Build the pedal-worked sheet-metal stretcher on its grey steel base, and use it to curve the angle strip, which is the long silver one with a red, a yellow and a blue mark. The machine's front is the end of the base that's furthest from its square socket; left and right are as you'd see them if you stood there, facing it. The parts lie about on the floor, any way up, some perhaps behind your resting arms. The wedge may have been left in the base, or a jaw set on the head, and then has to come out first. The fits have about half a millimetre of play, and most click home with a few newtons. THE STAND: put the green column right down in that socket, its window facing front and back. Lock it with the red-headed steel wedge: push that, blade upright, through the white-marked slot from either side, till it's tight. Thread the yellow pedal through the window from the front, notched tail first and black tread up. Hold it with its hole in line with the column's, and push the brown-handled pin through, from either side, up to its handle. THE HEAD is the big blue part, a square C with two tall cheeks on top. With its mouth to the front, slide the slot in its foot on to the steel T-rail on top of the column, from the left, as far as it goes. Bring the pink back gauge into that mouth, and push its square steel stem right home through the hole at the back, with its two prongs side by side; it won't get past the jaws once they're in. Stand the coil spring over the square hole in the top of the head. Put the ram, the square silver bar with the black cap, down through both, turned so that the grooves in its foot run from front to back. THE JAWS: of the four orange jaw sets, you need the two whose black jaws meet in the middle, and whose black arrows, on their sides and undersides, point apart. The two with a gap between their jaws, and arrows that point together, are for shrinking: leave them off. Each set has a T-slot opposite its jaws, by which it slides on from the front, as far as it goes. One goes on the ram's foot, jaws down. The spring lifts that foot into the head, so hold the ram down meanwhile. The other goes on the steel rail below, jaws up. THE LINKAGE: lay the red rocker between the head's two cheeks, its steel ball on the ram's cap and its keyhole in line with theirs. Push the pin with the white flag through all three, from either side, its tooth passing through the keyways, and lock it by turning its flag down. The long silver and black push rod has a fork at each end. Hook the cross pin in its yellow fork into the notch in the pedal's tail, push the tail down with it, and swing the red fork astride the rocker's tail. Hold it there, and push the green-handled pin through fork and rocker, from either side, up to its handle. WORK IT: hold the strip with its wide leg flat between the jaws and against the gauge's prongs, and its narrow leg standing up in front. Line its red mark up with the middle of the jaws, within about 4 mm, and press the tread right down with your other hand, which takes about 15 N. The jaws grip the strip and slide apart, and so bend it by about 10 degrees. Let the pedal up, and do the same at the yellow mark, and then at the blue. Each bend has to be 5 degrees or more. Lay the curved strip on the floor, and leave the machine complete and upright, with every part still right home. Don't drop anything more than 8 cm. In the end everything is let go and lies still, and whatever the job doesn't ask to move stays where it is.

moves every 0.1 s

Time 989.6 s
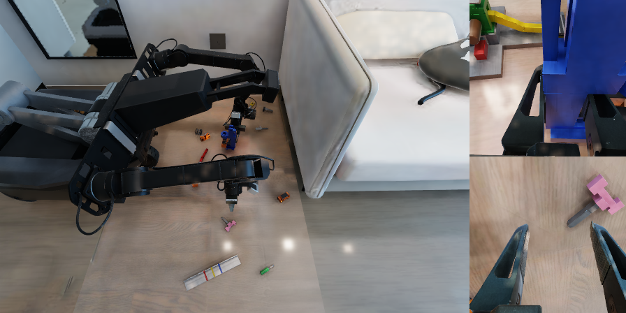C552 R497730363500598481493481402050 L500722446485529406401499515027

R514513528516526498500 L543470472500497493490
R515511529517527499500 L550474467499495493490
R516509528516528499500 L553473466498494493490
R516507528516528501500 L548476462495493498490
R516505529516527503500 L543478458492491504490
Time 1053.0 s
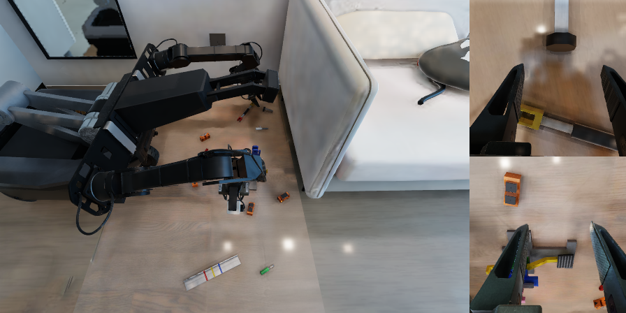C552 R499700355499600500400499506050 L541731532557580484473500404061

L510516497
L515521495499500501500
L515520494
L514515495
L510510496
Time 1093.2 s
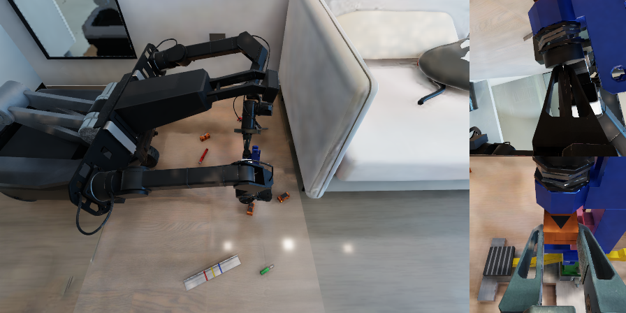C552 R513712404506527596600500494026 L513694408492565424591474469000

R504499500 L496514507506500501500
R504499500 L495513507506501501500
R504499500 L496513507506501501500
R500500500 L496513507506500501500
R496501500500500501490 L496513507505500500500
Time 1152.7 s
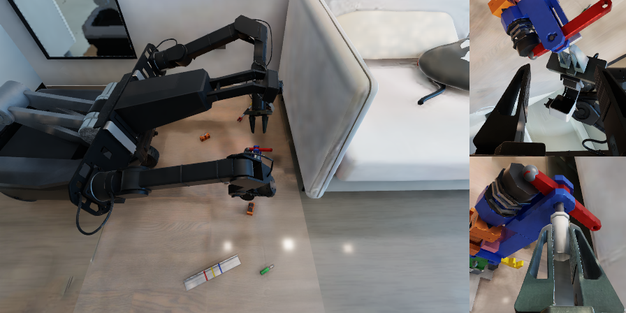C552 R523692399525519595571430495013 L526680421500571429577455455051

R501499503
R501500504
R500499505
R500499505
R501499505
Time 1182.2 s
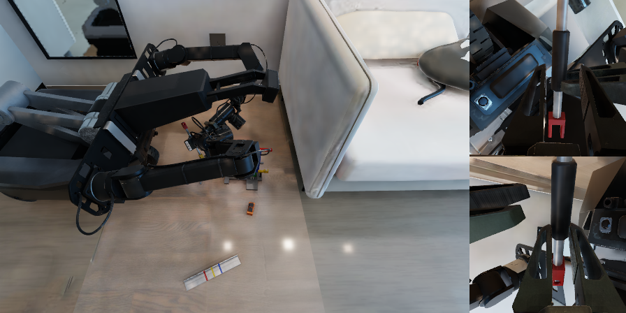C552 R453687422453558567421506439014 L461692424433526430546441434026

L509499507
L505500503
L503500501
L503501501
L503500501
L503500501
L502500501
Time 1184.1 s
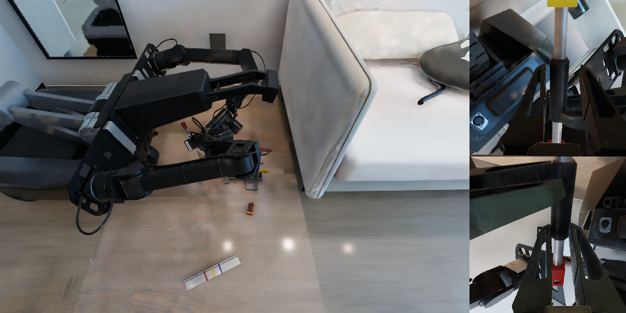C552 R453687422453558567421506439015 L457696418435528430546440434021

L495500498500501500475
L497499498499501501487
L497499498500501501487
L496499499500501501487
L497499499
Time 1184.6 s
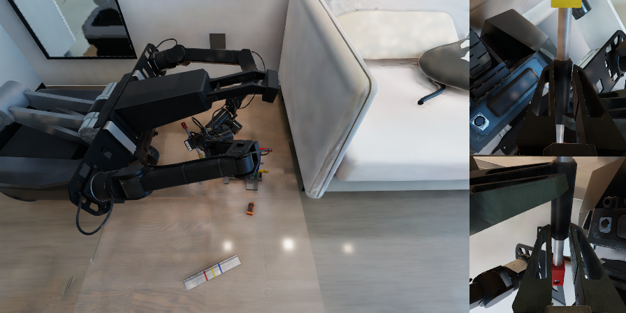C552 R453687422453558566421506439015 L457696417434528430545441434015

L497499499
L497499499
L498499499
L498499499
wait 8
R501500501500501499514
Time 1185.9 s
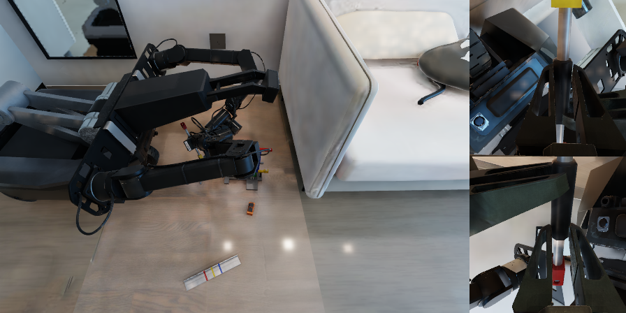C552 R452687422453558566421505439015 L456696417434528430545441433015

R501500501500501499512
R501500501500500500509
R499501498
R499501498
hold
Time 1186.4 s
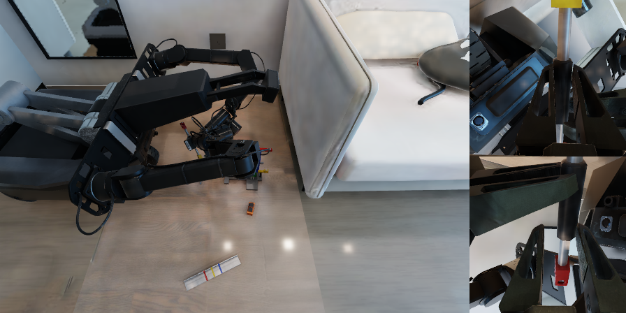C552 R453687423453558567421506439026 L456695417433527431545441433015

R498503500
R497504501500500500500
R496506501499501499500
R496506501
R496504500499500500475
R497503499499500501475
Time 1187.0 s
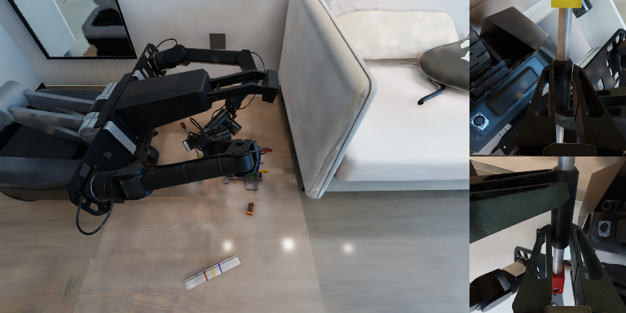C552 R451688423454559566421506439015 L456696417433527431545441433015

R501501501500501500487
R501501501500501500487
R501501501500501500487
hold
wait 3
L500499500500500500514
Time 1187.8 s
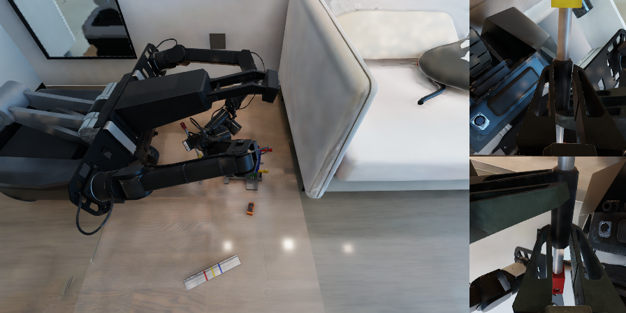C552 R451689423454559567421506440014 L456696417433528431545441433016

L500499500500500500514
L500499500500500500511
R496499497
R496499497 L500502501
R497499498
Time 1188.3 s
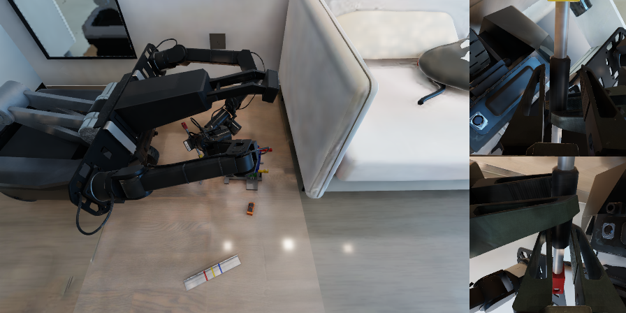C552 R452689424455559567420507441014 L456695417433527431545441434027

R498499499
L504500504
L507498508
L515494515
L521493521
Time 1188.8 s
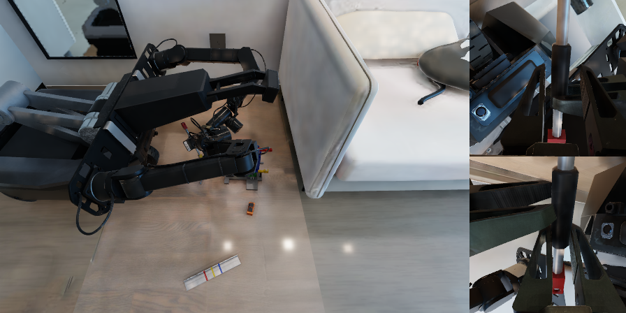C552 R452689423455559567420507440014 L458693421432527431545441433027

L519494518
L515497512
L507498506
L504500502
L502500500
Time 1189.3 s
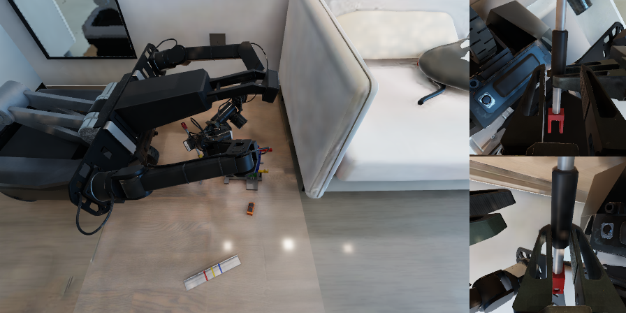C552 R452689423455559567420507440014 L463692425433527431545441433027

hold
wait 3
R506501494498502500490 L502505498497499496515
R513502488496504500490 L502509496494499493515
R528504472490510499490 L502519491488500486508
R539505458485514499490 L500526488484501480500
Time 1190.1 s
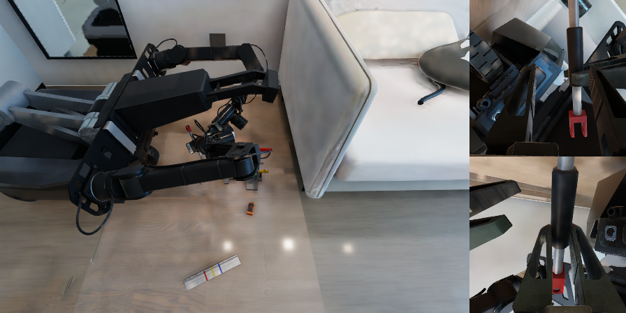C552 R458690417460564565415501447014 L465696422438527427535426443042

R543503447483517498490 L499532486483500476500
R543500443483519497490 L500533487483500475500
R542500443484520498490 L499532489483501474500
R543502446486521499490 L498532491484501473500
R550508454490522501490 L499531492484501472500
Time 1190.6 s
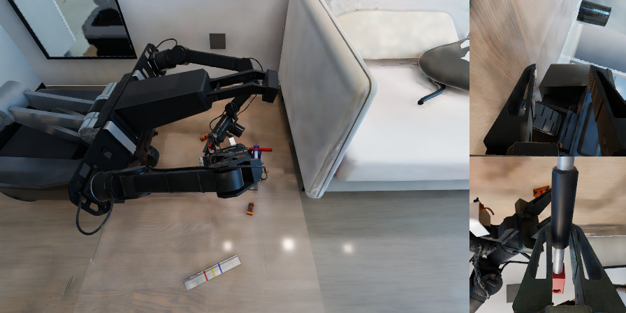C552 R478691391480580557403490479014 L466711416451529418492404472042

R556512460493522502490 L498530494485501472500
R563512461494522499490 L497529495486501472500
R563508459495521497490 L497528497487501472500
R562503467499518496490 L496527498488502471500
R561500475503515495490 L496526500488502471500
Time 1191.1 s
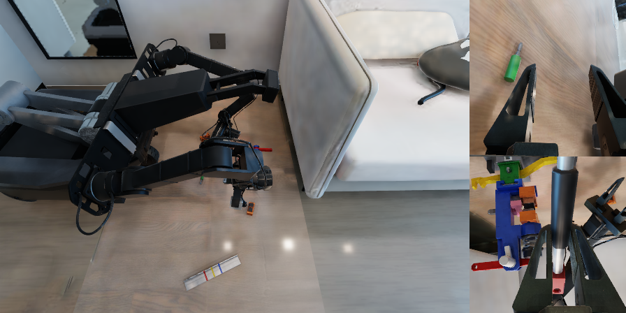C552 R505693375499581559401490512014 L467723414464528411442418497042

R559502497510511496490 L495524501489502471500
R556506514515508496490 L494525502490502470500
R551509535522504497490 L493523503490502470500
R550509544526503497490 L492522505491502470500
R547507549530501497490 L491520506492502471500
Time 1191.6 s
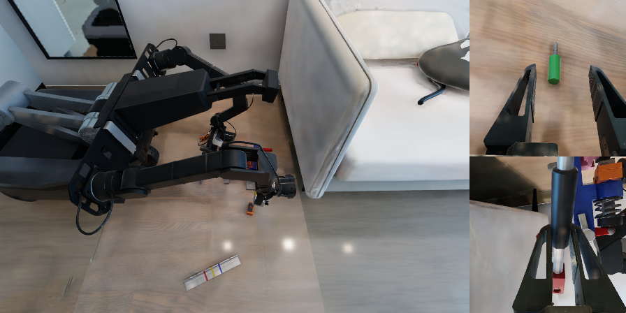C552 R530695387509554583403488519014 L465733415476527407408462513042

R542504551533500497490 L491518506493502471500
R533503548533498497490 L492515506494502476500
R525502545532497497490 L492512506496502481500
R514504533525497497490 L495508504498501488500
R506507524519497496490 L496505502498500492500
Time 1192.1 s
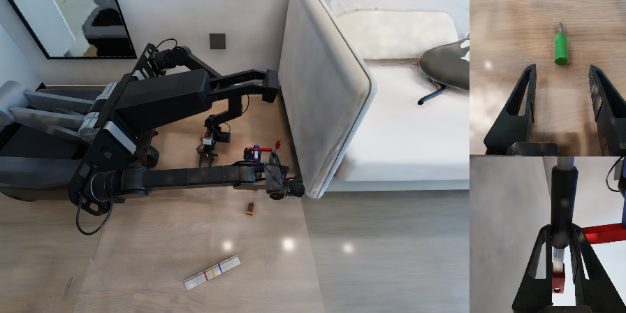C552 R542695407506505600402483507015 L463739417483526405402498517042

R501508512509499497490 L497503501499500496500
R501506505502500497490 L496502501
L498501501
L498501501
L498501501
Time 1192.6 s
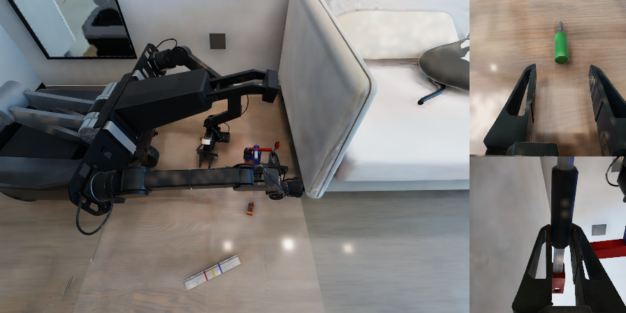C552 R542697409505500600401485505015 L463739417484525405401500517042

L498501500
L498501500
L498501500
hold
hold
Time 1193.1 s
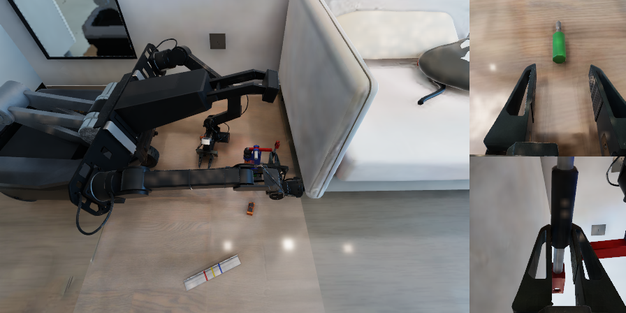C552 R542697409505500600401486505015 L462739417483525405401500517042

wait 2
L499499496504500500500
L499499493509501499500
L498493488518501498500
L501487483525500497500
L501480487524500496500
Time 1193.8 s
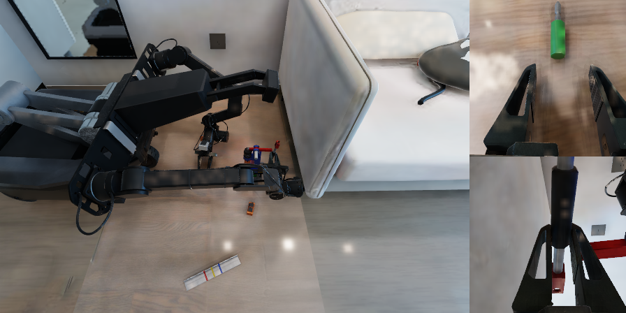C552 R542697409505500600401486505015 L462740415485555418402500518042

L501478494522500496500
L501483500515499497500
L501486500508499498500
L501493500504500500500
L501496499
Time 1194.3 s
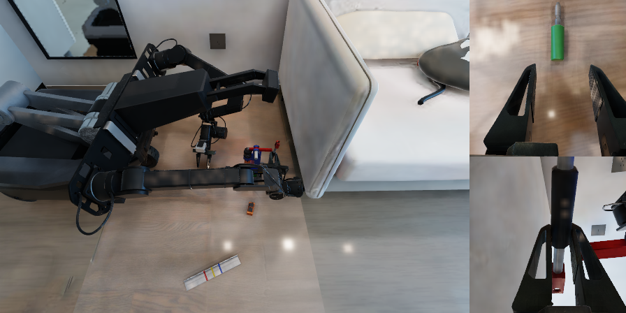C552 R542697409505500600401486505015 L462735415488571430402500518042

L503497498
L502497499
L502497499
L502498498
L501499499
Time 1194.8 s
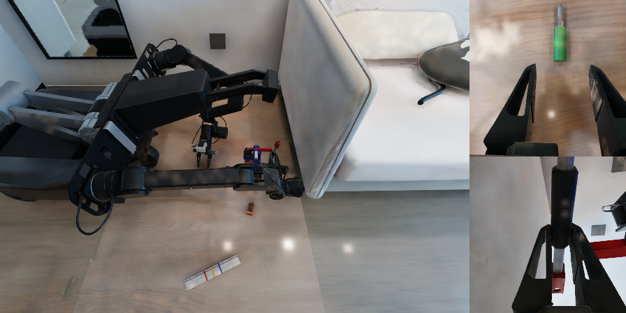C552 R542697409505500600401486505015 L462735415488571430402500518042

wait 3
L500503496
L499506492
L498512485
L494517481499500500500
L494517482
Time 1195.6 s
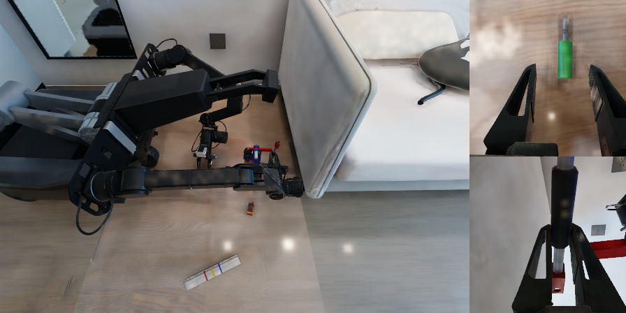C552 R542697409505500600401486505015 L462739409488570430401501517042

L495515486
L497510490
L497508493
L497504496500500500460
L497502498500500500460
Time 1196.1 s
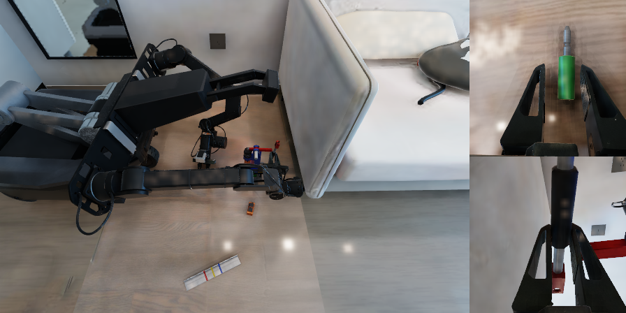C552 R542697409505500600401486505015 L462742406489570430401501517020

L497501499500501500474
L497501500500501501489
L498501500500500500489
L498501500500500500489
L497501500
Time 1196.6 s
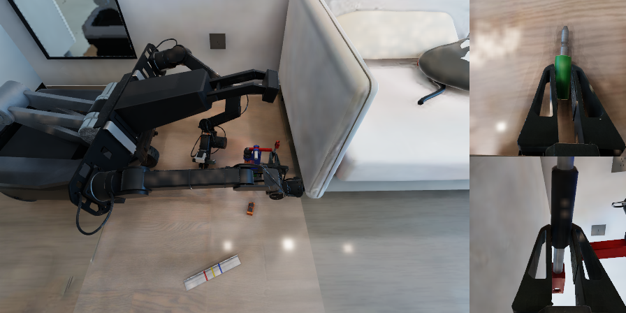C552 R542697409505500600401486505015 L461742405488570430401501517013

L498501501
L499501501
hold
L499495500
L499489500
L506476502
L515466503500499498490
L541468508501497495490
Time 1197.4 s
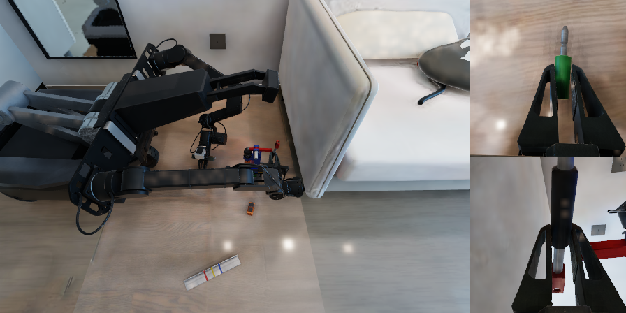C552 R542697409505500600401486505015 L463735407488571431402501518013

L556476514503497493490
L566480522504497492490
L569480527504497491490
L566478531505497491490
L563475533505497492490
